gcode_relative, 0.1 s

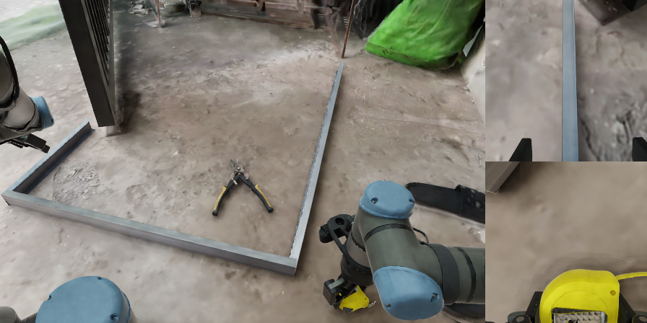R 259 -99 22, 0 0 -100, 69 -73 0, 63. L 391 838 109, 50 3 -86, 5 -100 0, 87. Camera -127 10 706, 71 24 -66, 31 -95 -1

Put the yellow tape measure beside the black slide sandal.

T1 G91 G1 X0.2 Y0.0 Z-1.2 A0.0 B0.0 C0.0 S22.9
T2 G91 G1 X0.0 Y0.0 Z0.0 A0.0 B0.0 C0.0 S87.6
